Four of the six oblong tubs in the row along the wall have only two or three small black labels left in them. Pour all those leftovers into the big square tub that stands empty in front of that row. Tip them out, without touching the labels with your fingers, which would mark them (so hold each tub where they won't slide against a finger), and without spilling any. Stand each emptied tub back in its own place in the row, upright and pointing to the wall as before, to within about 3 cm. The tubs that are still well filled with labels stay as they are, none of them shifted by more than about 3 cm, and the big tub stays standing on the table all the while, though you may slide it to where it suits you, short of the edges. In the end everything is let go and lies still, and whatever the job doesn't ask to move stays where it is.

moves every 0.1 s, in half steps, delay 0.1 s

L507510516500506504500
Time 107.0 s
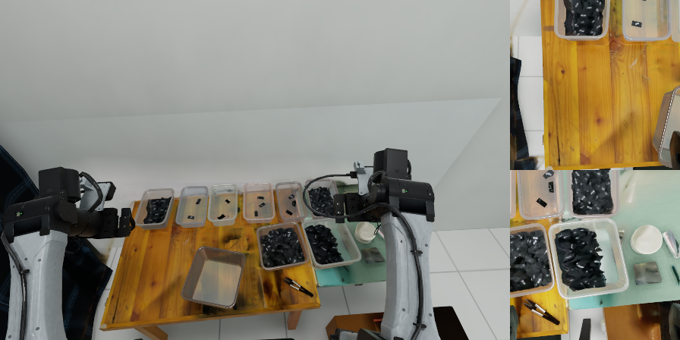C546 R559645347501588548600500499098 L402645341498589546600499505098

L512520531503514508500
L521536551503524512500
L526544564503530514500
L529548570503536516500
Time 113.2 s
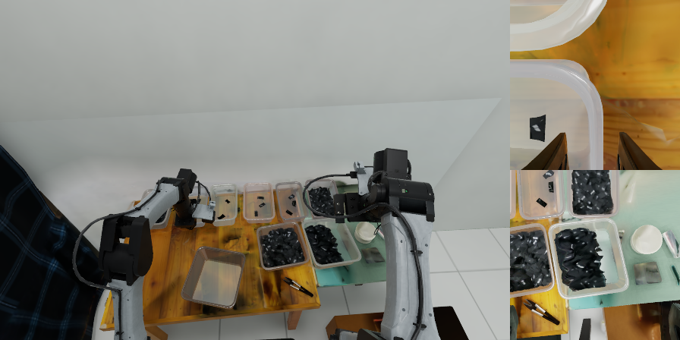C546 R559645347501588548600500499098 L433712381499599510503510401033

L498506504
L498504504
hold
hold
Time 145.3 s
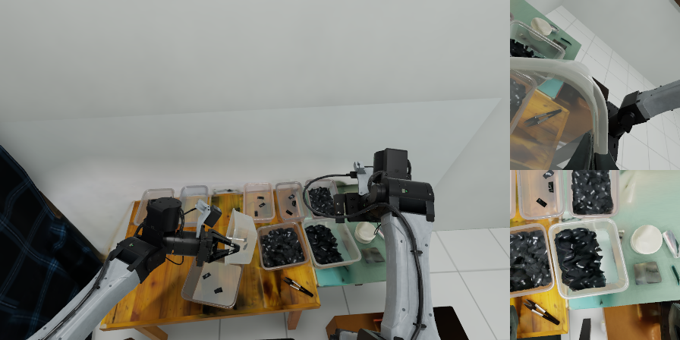C546 R559645347501588548600500499098 L483649324596526505521436426002

L482448477489490449499
L475450484491490451499
L471450486493490452499
L465452486495490454499
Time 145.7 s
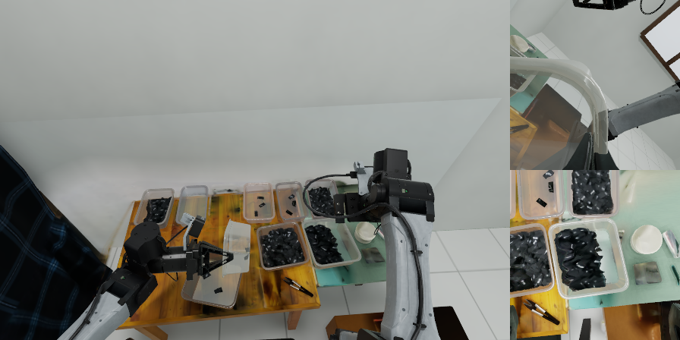C546 R559645347501588548600500499098 L479646319599506510511426434002

L463454484497490456499
L459456485497490456499
L457458485497490456499
L451472491495488458499
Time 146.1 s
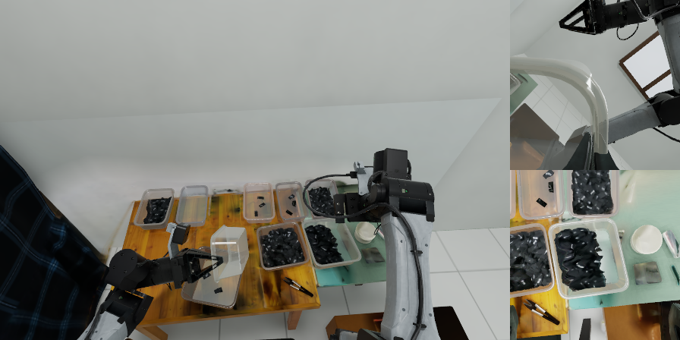C546 R559645347501588548600500499098 L474644316598491514501421438002

L450482495493486460499
L458486499496488468499
L464486502496488472499
L469488510496486476499
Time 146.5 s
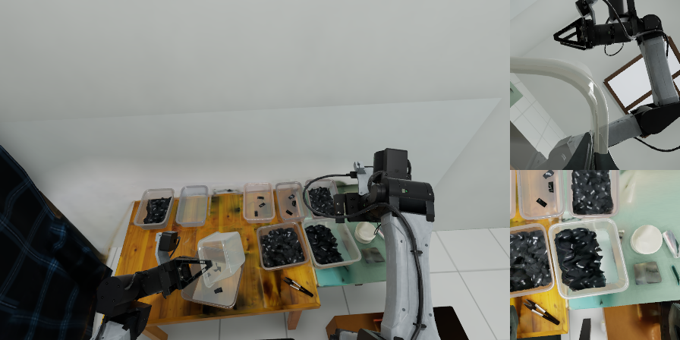C546 R559645347501588548600500499098 L467644314595477519492418443002

L471496516495486480499
L473500520491486483499
L475502522491484483499
L475502520491484483499
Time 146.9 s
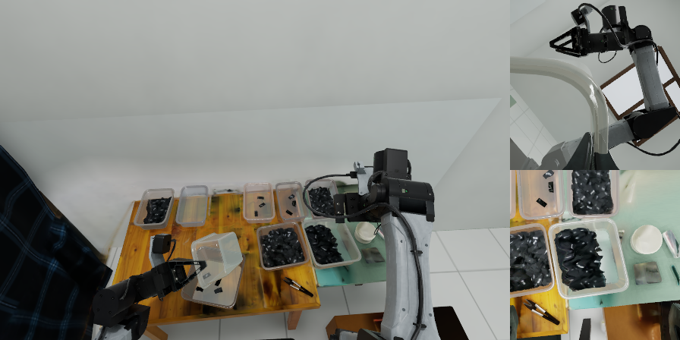C546 R559645347501588548600500499098 L464645314594473523489417446002

L475504522491484485499
L478502524493484484499
L481500521495486486499
L485498519497488488499
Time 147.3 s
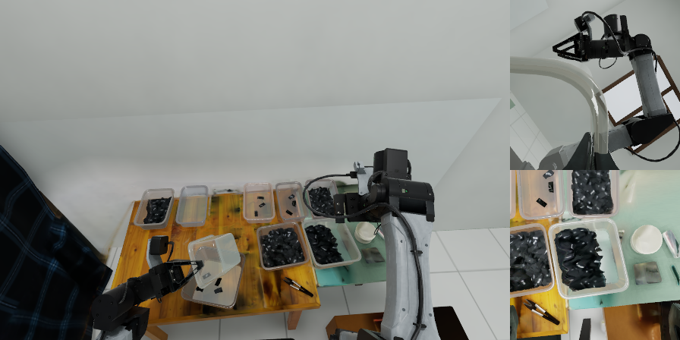C546 R559645347501588548600500499098 L463646315592472525488415449002

L487496517499488490499
L487496515499488490499
L487496515499488490499
L487498517497488490499
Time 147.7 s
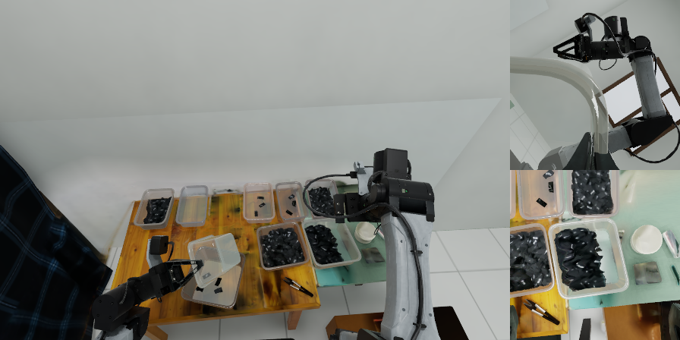C546 R559645347501588548600500499098 L463646315592471526488415449002

L489496515499490492499
L493496511500492494499
L496494504502496496499
hold
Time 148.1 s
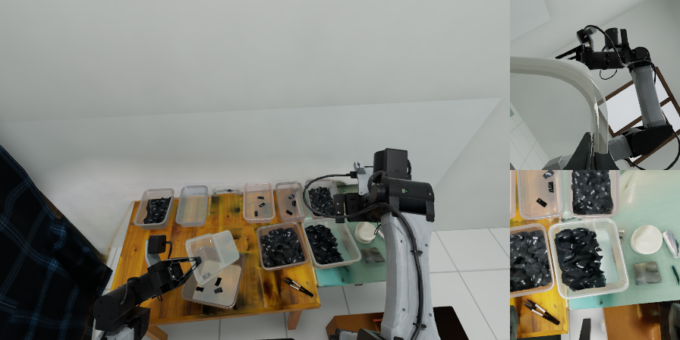C546 R559645347501588548600500499098 L461646318590468531487415450002

hold
hold
hold
hold
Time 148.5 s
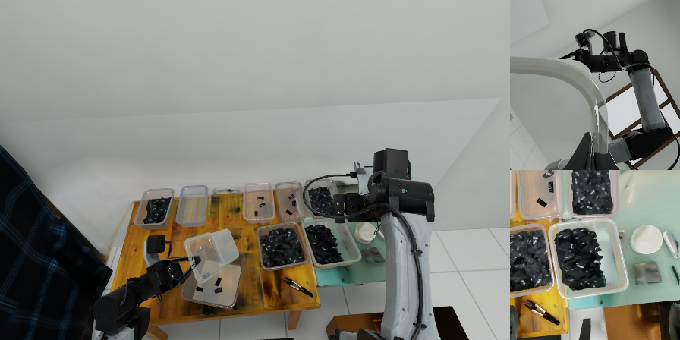C546 R559645347501588548600500499098 L461645318589467531487415449002

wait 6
L512514501501504512499
L524528504501506522499
L537540508502508532499
L544538503507512538499
L544534499513514539499
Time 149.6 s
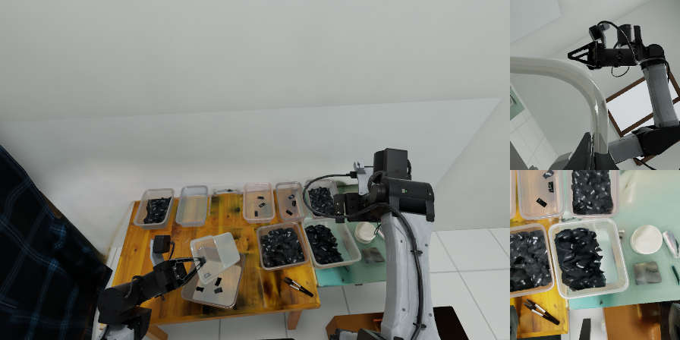C546 R559645347501588548600500499098 L465650319593477530495413451002

L542538497513516541499
L540538493513518541499
L539534487517520541499
L537522482521524541499
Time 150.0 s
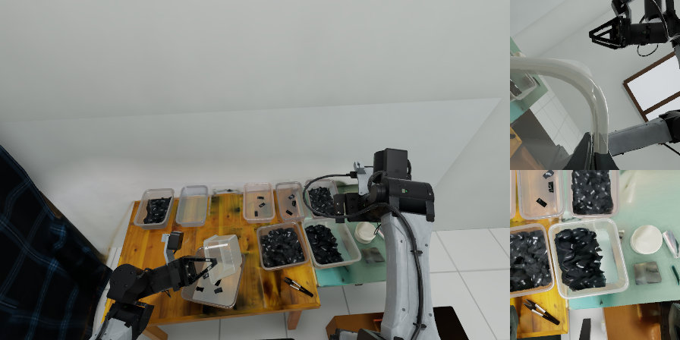C546 R559645347501588548600500499098 L470655320596492525507415448002

L535516480523526541499
L531514480523528541499
L529520482521528541499
L525524480519530541499
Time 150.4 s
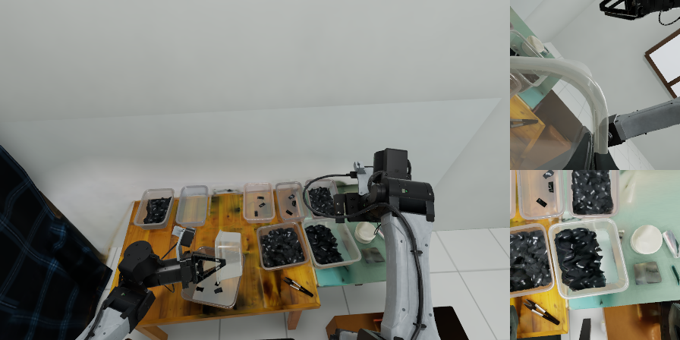C546 R559645347501588548600500499098 L476657320598511516519424438002

L521524483519530541499
L515522487521530543499
L511522491523530545499
L506522500523530545499
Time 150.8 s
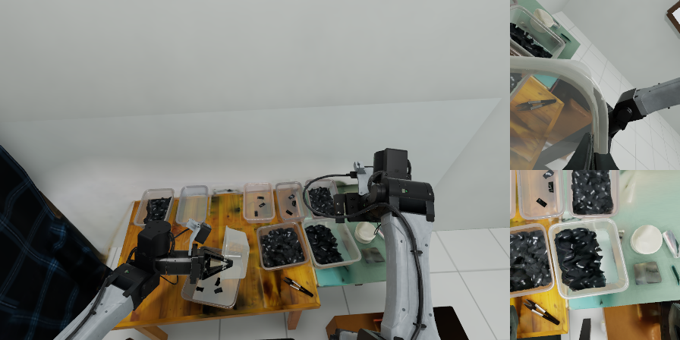C546 R559645347501588548600500499098 L479660321596528507525433431002

L502522506523532547499
L499522514523532547499
L495522518521534547499
L490524525521534547499
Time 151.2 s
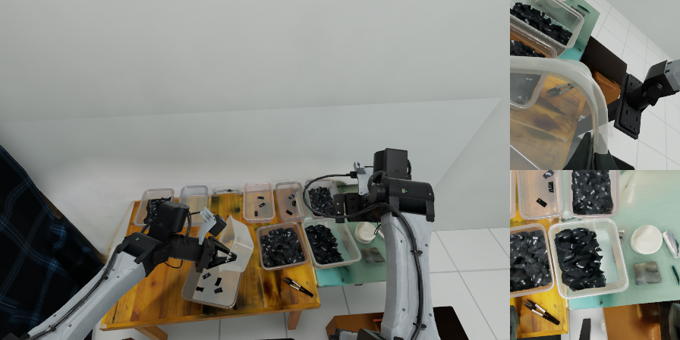C546 R559645347501588548600500499098 L480663328585552500531450419002

L484526531519532547499
L480528537519532547499
L477530542517532545499
L473530548515530545499
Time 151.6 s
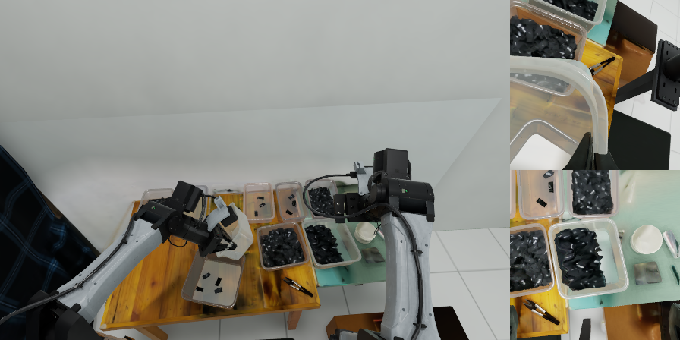C546 R559645347501588548600500499098 L479667338570571498531467411002

L469530552513530543499
L465530552511526541499
L463532553511526541499
L457534553509524542499
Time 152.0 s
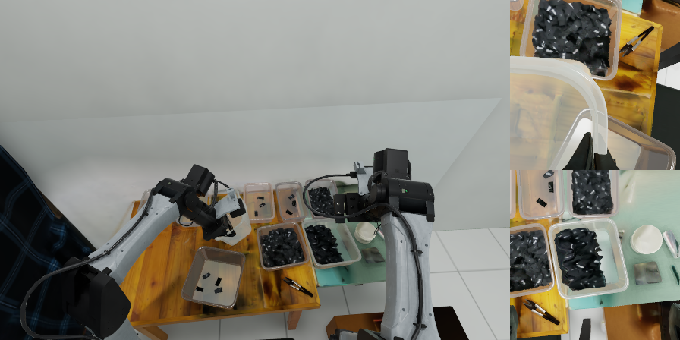C546 R559645347501588548600500499098 L477672350553585499525483405002

L454534555509522542499
L450534557509520542499
L448534556507520542499
L448534556507520542499
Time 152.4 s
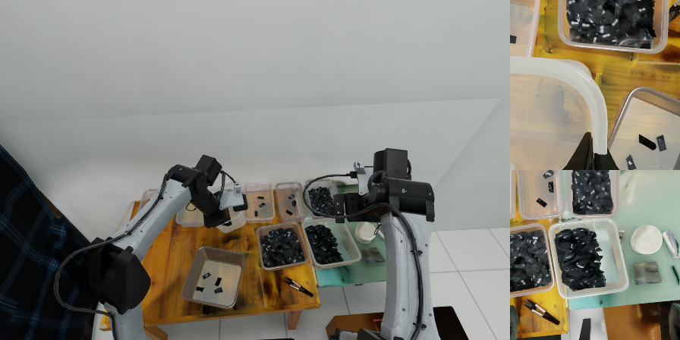C546 R559645347501588548600500499098 L473677361538593503520495402002

L446536556507520544499
L448536556509520542499
L452536557509520542499
L466534562512516533499
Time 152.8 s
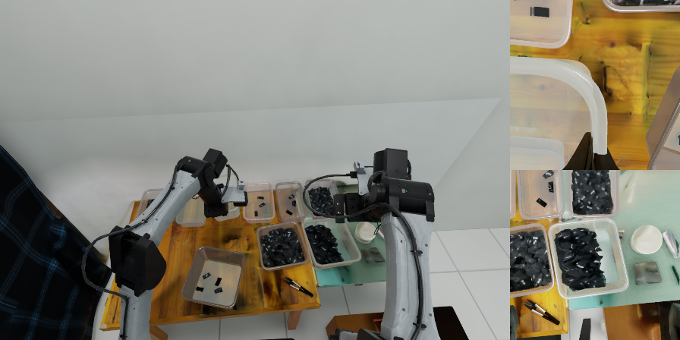C546 R559645347501588548600500499098 L468682373520598510512507401002

L476532566514514525499
L490534567515508513499
L505534572516506503499
L501550546508502499499
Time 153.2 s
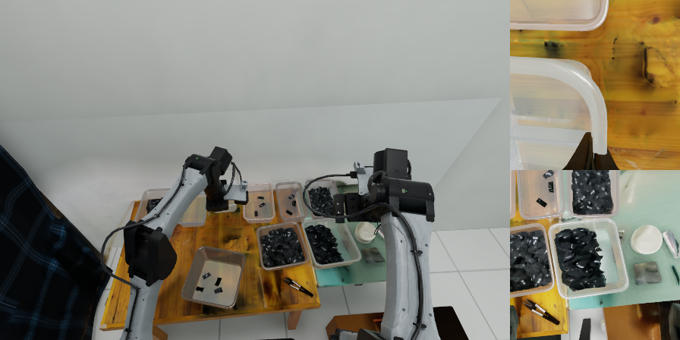C546 R559645347501588548600500499098 L466688384508598518505517402002

L495566518500502500499
L492554501
L489552489492502503499
L493534492496502500499
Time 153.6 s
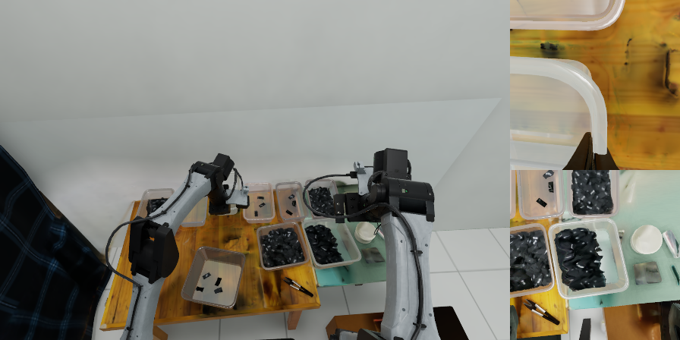C546 R559645347501588548600500499098 L465698386507598517504516401002

L491540487494502500499
L491526489
L491516493496502500499
L494508494
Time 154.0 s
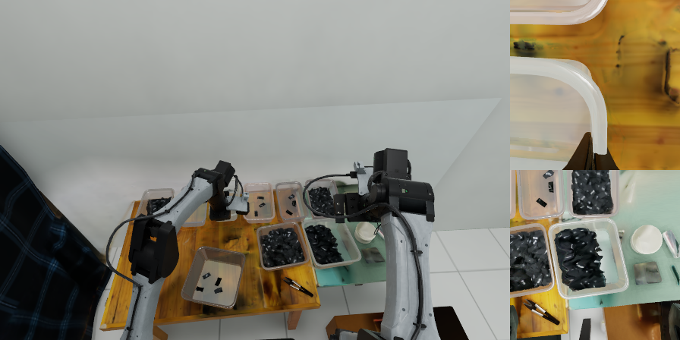C546 R559645347501588548600500499098 L465705384506599514504513401002

L491510491
L491514487494502500499
L491508489
L493502492
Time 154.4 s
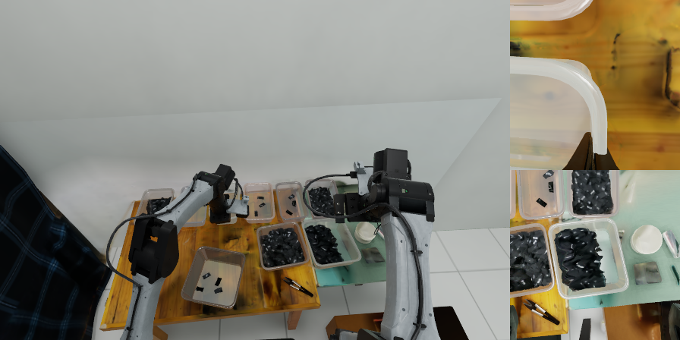C546 R559645347501588548600500499098 L464708383505599512504512401002

L491508489496500500499
L493504488
L493500490
L493500490
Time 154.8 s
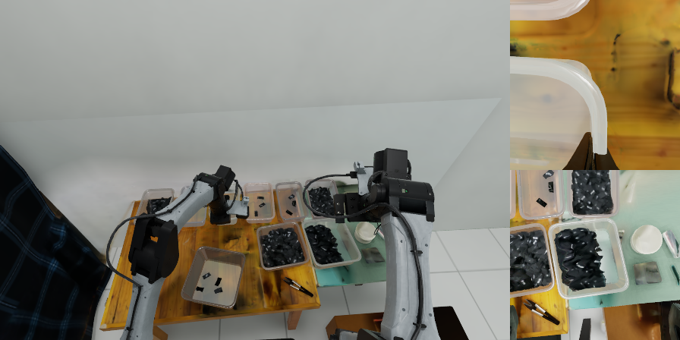C546 R559645347501588548600500499098 L464710383505599512504512401002

L493500490
L493500490
L493500490
L493500490
L493500490
L493500492
L493500492
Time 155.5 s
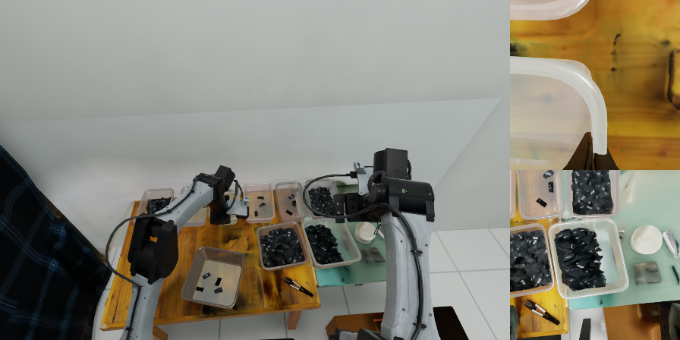C546 R559645347501588548600500499098 L464710383505599513504513401002

L496500494
L495500492
L496500494
L498500494
L498500494
L498500494
L500500494
L500500494
L500500494
L500500494
L500500494
L500500494
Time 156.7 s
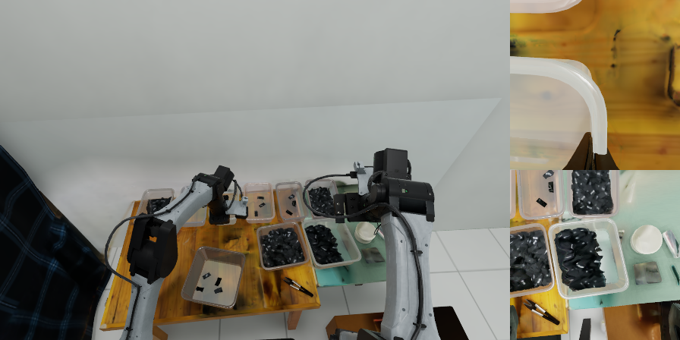C546 R559645347501588548600500499098 L463710383505599512504512401002

L502500496
L502500496
R487508513502496498500 L502498496498500500531
R476518526502492494500 L502498496498500500531
R459530541503486492500 L502486496496500500521
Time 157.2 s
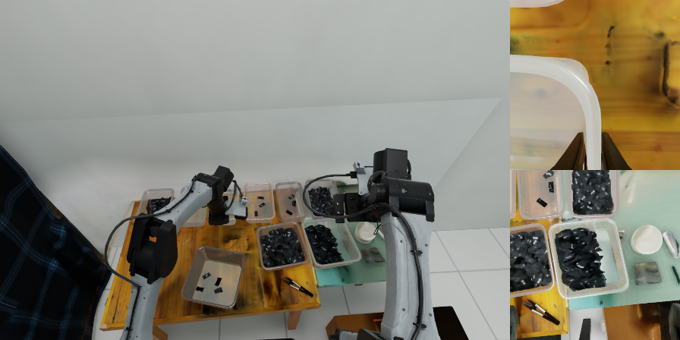C546 R559645348500588548600500501098 L462710381504599510504510401021

R451538549503484490500 L504472502500500498500
R452542555503484488500 L502452498498500500500
R452542559503482488500 L499438490494500500500
R452546557501482488490 L500424496498504500500
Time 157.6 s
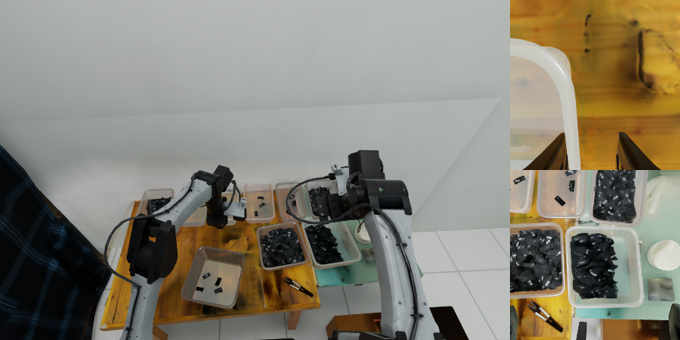C546 R549650353497588548599496514098 L461706378502600505504505400032

R449550553501480488490 L500418500500508498500
R447552550499478488485 L493424516508510495500
R445552548499476488490 L486430529514510493500
R443552548497472486485 L464448530516508493500
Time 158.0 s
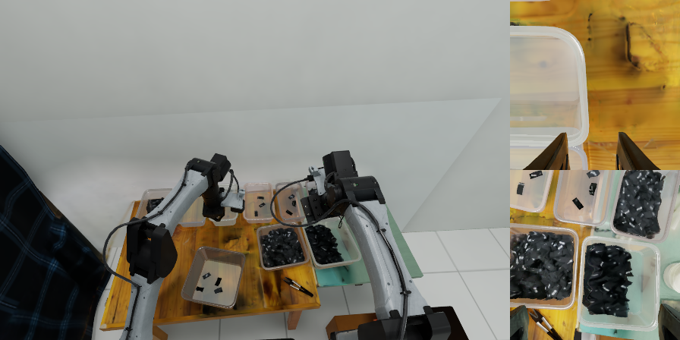C546 R538659360493589545596493527079 L460692379503600506501506400032

R443556546497470486490 L448454528516508493500
R443558544497468484485 L437460518514508493500
R445558542497466484490 L432460509514508493500
R443560540495464482485 L434466502514508493500
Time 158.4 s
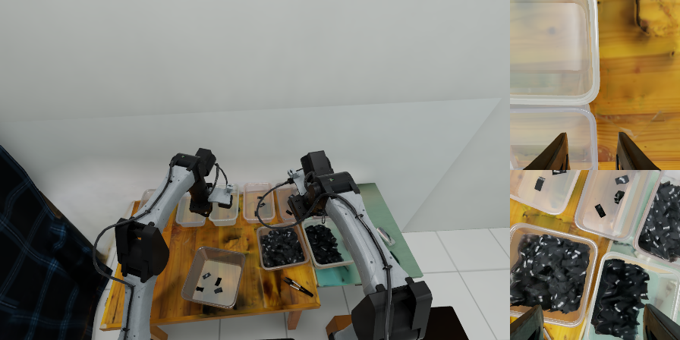C546 R528666365491591541590490543060 L448689380503600506501506400032

R443562540495462482490 L436472504514508493500
R443560540495458480485 L437476510516508493500
R441552540497456482490 L435478516516508495500
R443544542497452482485 L435478516518508495500
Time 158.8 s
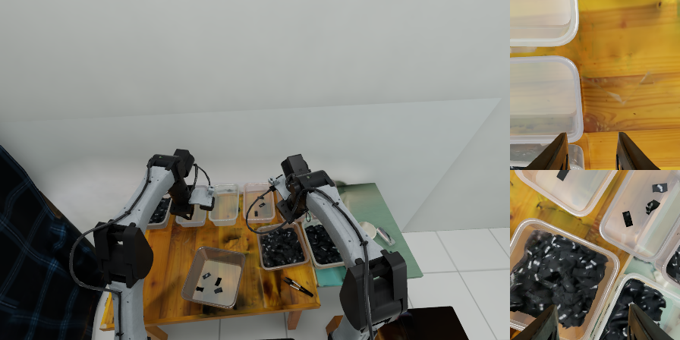C546 R519678369490594531579488561041 L434687376504600503501503400032

R443542542497450482490 L435478516518510495500
R444544538495448482490 L433478514518510495500
R446548532493446480495 L433478516518510495500
R450548525491446481500 L431478517518508497500
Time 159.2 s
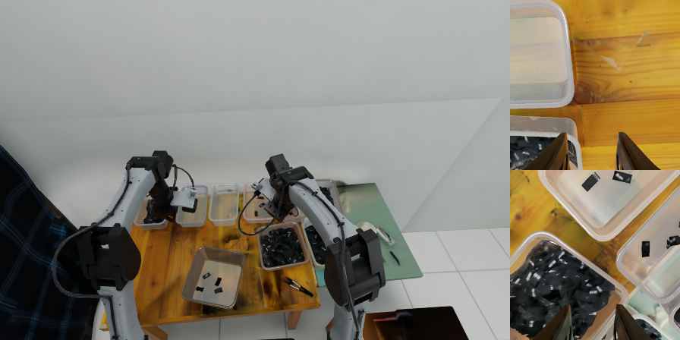C546 R510685375490596526561485578027 L421686374505600503501503400032

R455546519489446481500 L431480517516506497500
R465546510485446479500 L429480517516504497500
R472544502483448479500 L433480514516502497500
R484534493485458483500 L455480515516502499500
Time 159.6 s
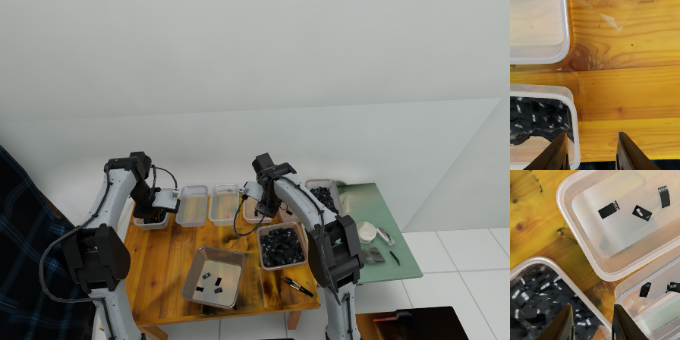C546 R502691380490597522539484591027 L408686373505600504503503400032

R487530491485462485500 L465480516516502499500
R487526493487466485500 L471478516516504499500
R486526499489468487500 L469480518514502499500
R488530495487472487500 L467480516514500499500
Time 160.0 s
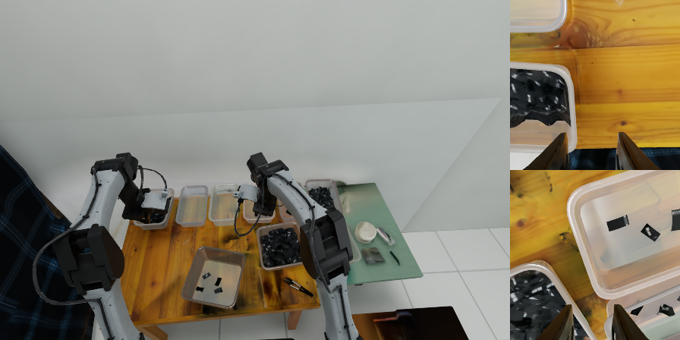C546 R500693382492598519525484595027 L402686372506600504504504400032

R493528490487478487500 L477478520514502501500
R495526492487478489500 L491478521514504501500
R495524492489478489500 L499478522514504501500
R494524494489476489500 L501480522514504501500
